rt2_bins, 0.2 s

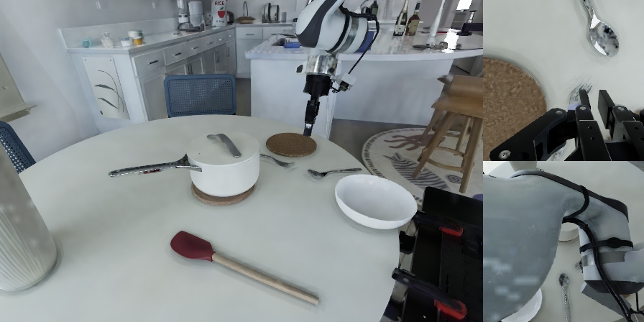R 529 -218 112, -4 35 -94, -24 91 35, 16. Camera 281 493 445, 50 -70 -51, -82 -57 -2

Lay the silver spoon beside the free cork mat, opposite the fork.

0 105 127 136 101 120 173 209
